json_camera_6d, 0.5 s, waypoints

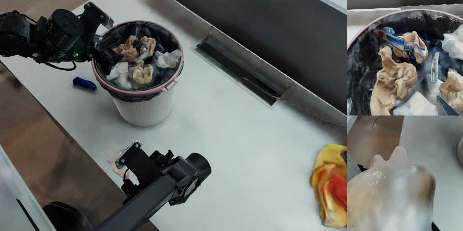R -106 146 740, -64 -7 77, 62 -63 46, 57. L -165 -174 728, 53 -22 82, 73 60 -31, 80. Camera 866, 0 -47 -88
{"right": {"position": [-0.106, 0.146, 0.740], "rotation": [-0.452, -0.773, -0.446, 0.624, -0.631, 0.462], "gripper": 0.057}, "left": {"position": [-0.165, -0.174, 0.728], "rotation": [0.425, -0.765, -0.484, 0.734, 0.604, -0.310], "gripper": 0.080}}

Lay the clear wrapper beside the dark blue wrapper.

{"right": {"position": [-0.106, 0.146, 0.740], "rotation": [-0.450, -0.774, -0.446, 0.625, -0.630, 0.461], "gripper": 0.017}, "left": {"position": [-0.240, -0.078, 0.688], "rotation": [0.472, -0.695, -0.543, 0.620, 0.699, -0.356], "gripper": 0.087}}
